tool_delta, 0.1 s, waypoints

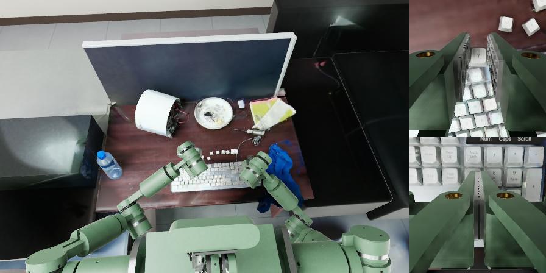R 203 1160 478, -2 97 26, 100 0 8, 0. L -54 1126 534, 5 94 33, 99 0 -12, 15. Camera 1201, 0 87 50, 100 0 0

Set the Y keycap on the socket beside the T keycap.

R500501500501500500500 L485509501501500500494
